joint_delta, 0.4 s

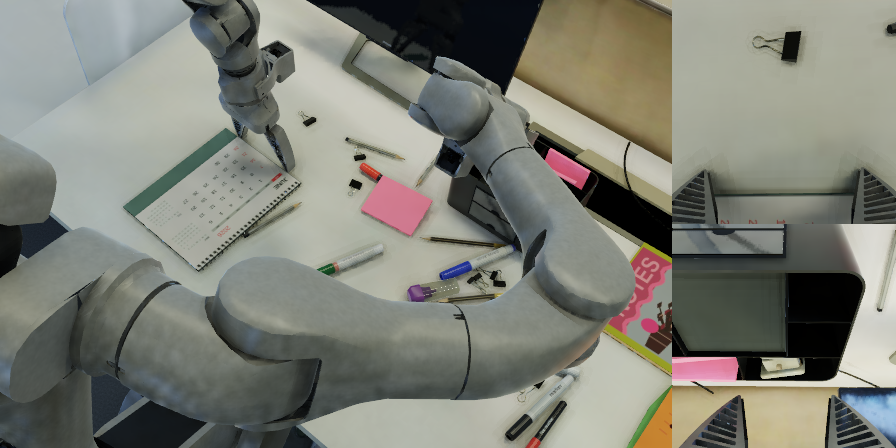R joints -3 -55 -82 -101 -65 16 62, 702 -254 158, 68 -15 -72, 20 98 -1, 63. L joints -27 21 136 -71 -148 38 26, 566 141 14, 15 -3 -99, -22 -98 -1, 109. Camera -159 -395 1074, 50 27 -82, 48 -88 1

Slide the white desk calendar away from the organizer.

R520499545484677500572501 L477545510402493458529502
